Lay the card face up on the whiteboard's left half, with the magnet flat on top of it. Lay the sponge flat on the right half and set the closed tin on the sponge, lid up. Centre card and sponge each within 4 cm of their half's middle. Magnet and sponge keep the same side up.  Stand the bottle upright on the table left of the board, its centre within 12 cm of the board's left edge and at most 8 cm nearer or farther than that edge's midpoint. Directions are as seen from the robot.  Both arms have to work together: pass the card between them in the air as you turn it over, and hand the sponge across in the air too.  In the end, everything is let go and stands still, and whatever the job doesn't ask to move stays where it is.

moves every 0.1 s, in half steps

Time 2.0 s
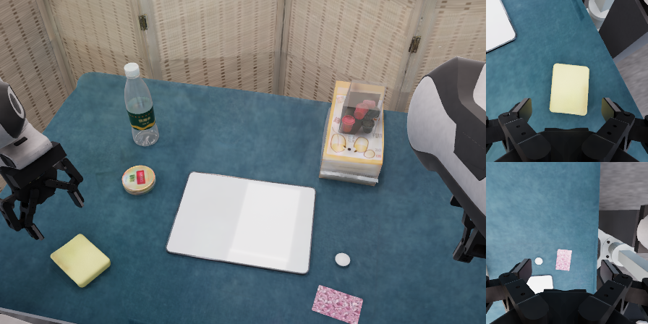C548 R574638342499600498475498403085e546552228 L416687380529593477440499420085e426546312

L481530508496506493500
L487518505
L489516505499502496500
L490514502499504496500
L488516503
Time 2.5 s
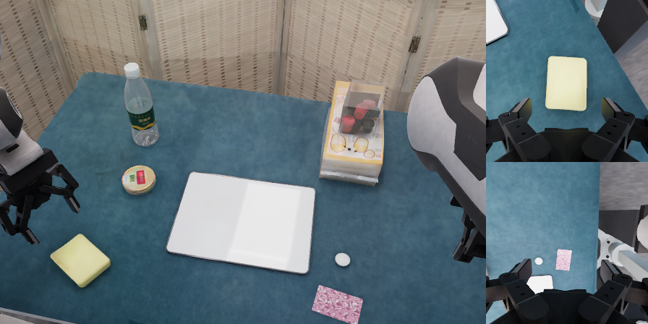C548 R574638342499600498475498403085e546552228 L413692380531592474437500422085e429548321

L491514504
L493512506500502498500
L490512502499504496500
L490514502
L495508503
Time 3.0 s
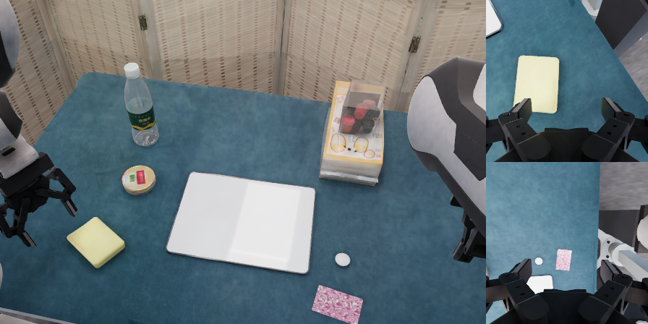C548 R574638342499600498475498403085e546552228 L411694381532591473435500424085e429550326

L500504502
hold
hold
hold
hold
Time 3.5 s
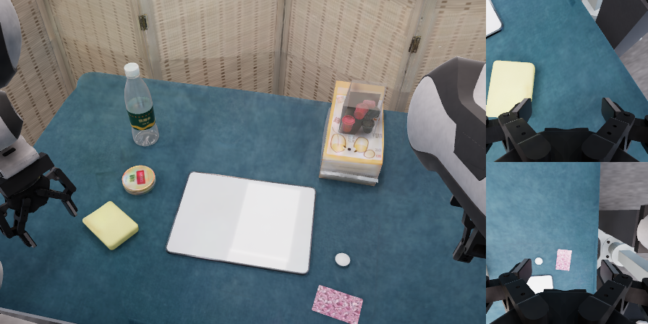C548 R574638342499600498475498403085e546552228 L411695381532591473435500424085e430550326

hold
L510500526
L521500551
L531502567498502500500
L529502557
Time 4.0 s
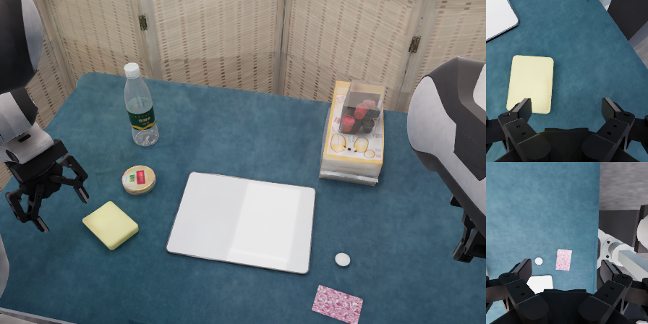C548 R574638342499600498475498403085e546552228 L415695389532591473435500424085e432552331

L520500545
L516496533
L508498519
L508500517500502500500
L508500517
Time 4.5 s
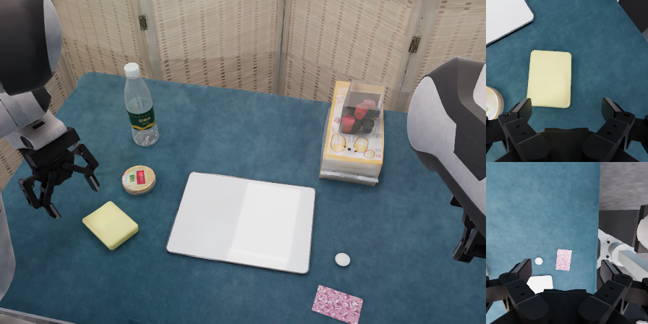C548 R574638342499600498475498403085e546552228 L418695398531591473434500425085e434555336

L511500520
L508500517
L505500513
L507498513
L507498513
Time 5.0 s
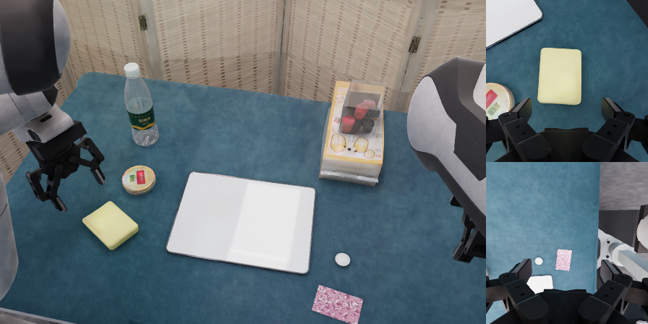C548 R574638342499600498475498403085e546552228 L420695402531591473434500425085e435556338

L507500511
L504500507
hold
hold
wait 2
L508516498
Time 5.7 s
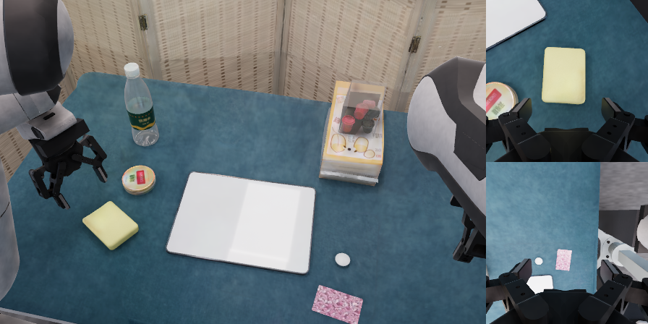C548 R574638342499600498475498403085e546552228 L421695403532591473434500425085e436557339

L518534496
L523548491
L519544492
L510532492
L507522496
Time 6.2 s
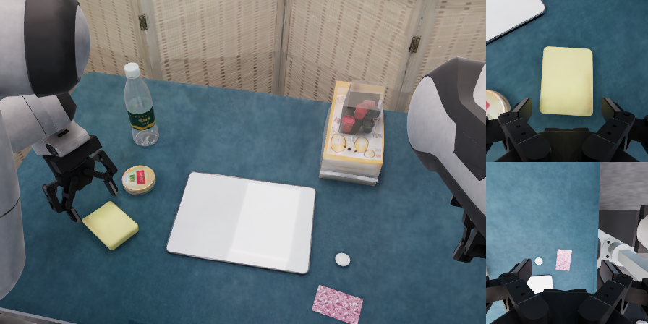C548 R574638342499600498475498403085e546552228 L425704401532591472434500425085e438560343

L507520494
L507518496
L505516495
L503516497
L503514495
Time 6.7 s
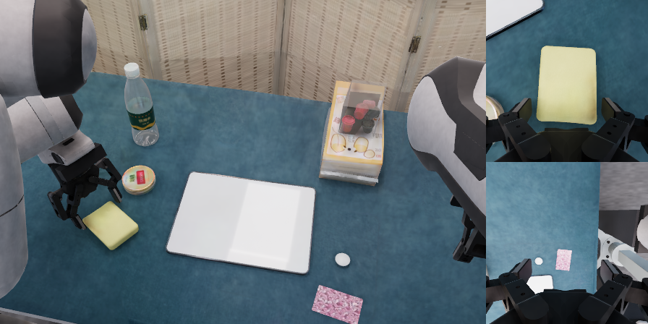C548 R574638342499600498475498403085e546552228 L427709400532591472434500425085e438562345

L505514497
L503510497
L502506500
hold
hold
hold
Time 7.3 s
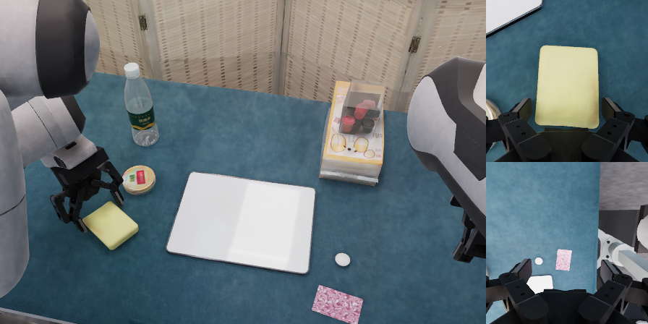C548 R574638342499600498475498403085e546551229 L427710400531591472434500425085e439563346

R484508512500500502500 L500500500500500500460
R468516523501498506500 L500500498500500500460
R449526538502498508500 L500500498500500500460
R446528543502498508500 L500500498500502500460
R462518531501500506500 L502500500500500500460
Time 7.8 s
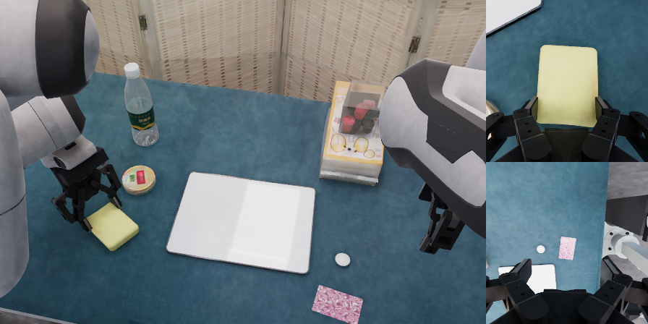C548 R565642348495600499476498403085e548549234 L427710399532591472434500425064e439563346

R461516529502500508500 L500500500500500500460
R454520535502498508500 L500500500500500500460
R449524538502498508500
R449526540502500508500 L500490500
R451522539502498510500 L500480500
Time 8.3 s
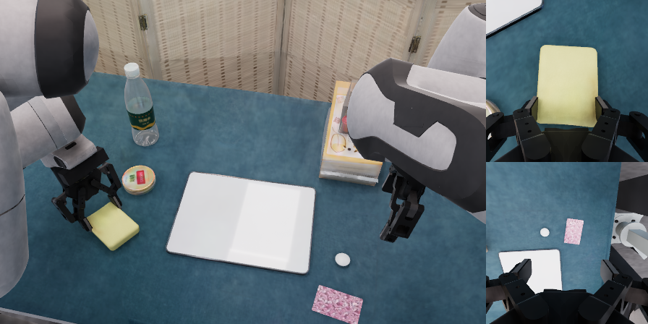C548 R553648357487599501477498403085e551546244 L428709400532591473434500425064e438562345

R451522536502498508500 L500474498
R451526538502498508500 L502464498
R451524539504498507500 L505456497498498500490
R451522538502498508500 L508454498
R449524538502498508500 L522458497498494500490
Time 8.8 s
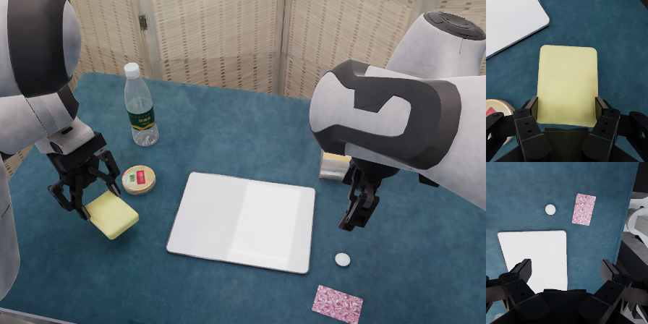C548 R542654365481598502479499402085e552544254 L429700400532591473435501424064e437557339

R449524540502498510500 L536466496498490500490
R451524538502498510500 L540468497498490500490
R453524537502500508500 L551476497500486500490
R453522537502498508500 L561484497500482500490
R449522536502498508500 L569490495500482500490
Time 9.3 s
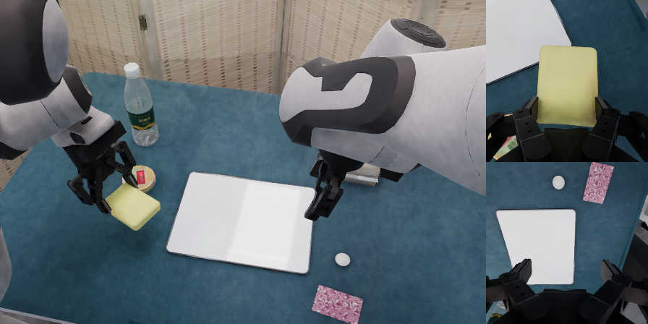C548 R528660375473596504481499402085e552544268 L442693399536591477445500416064e438553331

R451524538502498508500 L571490497500480502490
R453522539502498508500 L566490500500478500490
R449524538502498510500 L571490498500480500490
R449526538502498510500 L573492498500480500490
R451526538504498507500 L571492498500480500490
